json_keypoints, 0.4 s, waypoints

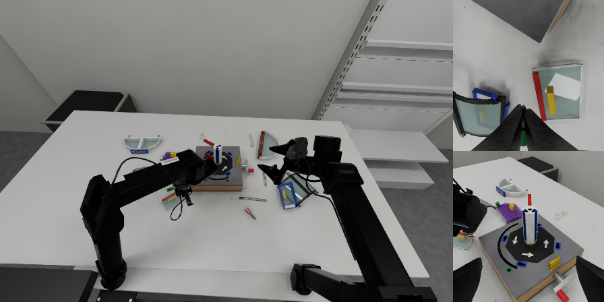R 326 -176 253, 50 78 -38, 84 -55 -1, 87. L 297 152 77, 24 46 -86, -81 -40 -43, 5. Camera -59 -33 739, 64 -1 -77, 2 -100 3
{"right": {"points": [265.6, -269.3, 299.0, 280.9, -147.0, 253.6, 370.4, -205.4, 252.2]}, "left": {"points": [268.5, 97.2, 179.9, 286.6, 147.3, 71.6, 307.0, 157.3, 82.5]}}

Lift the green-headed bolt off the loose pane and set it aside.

{"right": {"points": [265.5, -269.5, 299.1, 280.8, -147.0, 253.7, 370.8, -205.9, 252.6]}, "left": {"points": [225.5, 92.4, 172.4, 236.5, 130.4, 58.7, 253.3, 139.2, 65.0]}}
